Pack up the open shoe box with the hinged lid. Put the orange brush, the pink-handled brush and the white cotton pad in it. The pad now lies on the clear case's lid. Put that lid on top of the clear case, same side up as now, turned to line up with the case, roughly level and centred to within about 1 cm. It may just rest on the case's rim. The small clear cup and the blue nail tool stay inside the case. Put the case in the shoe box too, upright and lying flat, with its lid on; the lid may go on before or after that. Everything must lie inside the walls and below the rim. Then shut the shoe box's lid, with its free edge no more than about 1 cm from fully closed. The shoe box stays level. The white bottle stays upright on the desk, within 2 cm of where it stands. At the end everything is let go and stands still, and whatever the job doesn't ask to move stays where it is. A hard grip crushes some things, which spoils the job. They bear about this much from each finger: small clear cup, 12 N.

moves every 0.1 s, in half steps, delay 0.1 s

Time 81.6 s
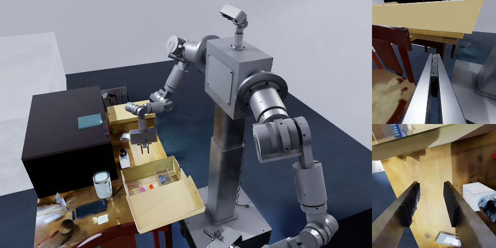C535 R430794606500600500401500485031e466743673 L522814471434524571573500568000e614727403 E500547

R455530626502516501500
R456532624500516500500
R457532627500516500500
R457532627503516499500
R457532625503516499500
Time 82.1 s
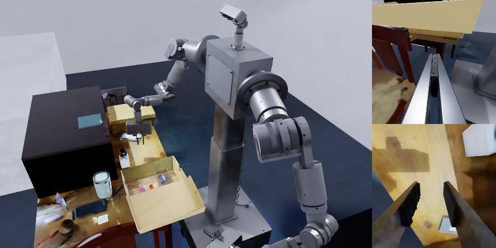C535 R417803642500600500400500502031e468741702 L522814471434524571573500568000e614727403 E500547

R456532624500514500500
R458536625500514500500
R457538625503516499500
R458540623503510499500
R457542621500504500500
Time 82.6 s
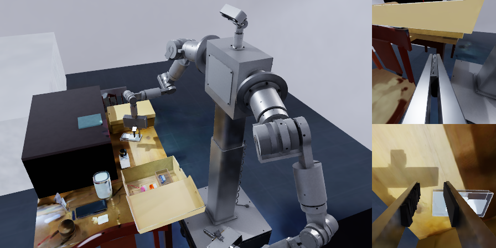C535 R406812671500600500401500513031e469735719 L522814471434524571573500568000e614727403 E500547

R460542618500504500500
R462542614
R471534585
R481524559503502499500
R491512529
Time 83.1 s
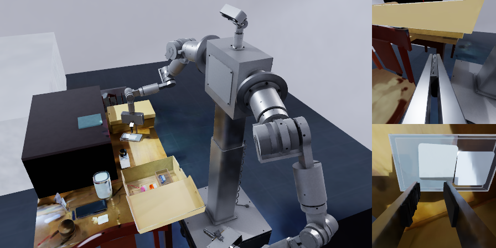C535 R397822697501600501401500515031e469730729 L522814471434524571573500568000e614727403 E500547

R497502507
hold
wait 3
R499510497
R497522497
R497522497
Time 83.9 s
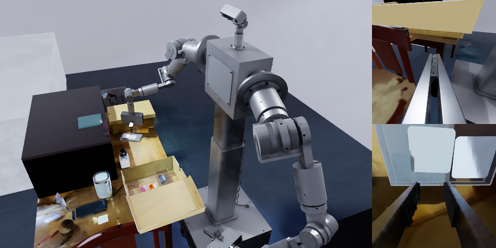C535 R396824697500600501401500515031e468730729 L522814471434524571573500568000e614727403 E500547

R499516497
R500508489
R497502480
R497500475
R497500475
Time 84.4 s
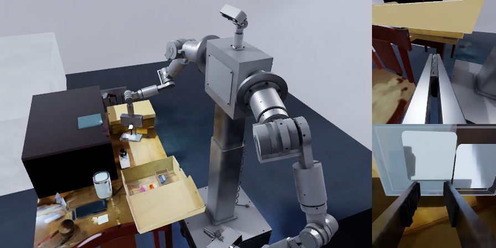C535 R396826693500600501401500515031e467731725 L522814471434524571573500568000e614727403 E500547

R497500475
R497500475
R497500480
R497500481
R497500490
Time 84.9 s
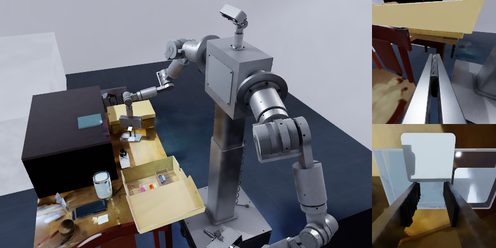C535 R395826688500600501401500515031e466733722 L522814471434524571573500568000e614727403 E500547

hold
hold
hold
R500488489499500502535
R500476478499500502535
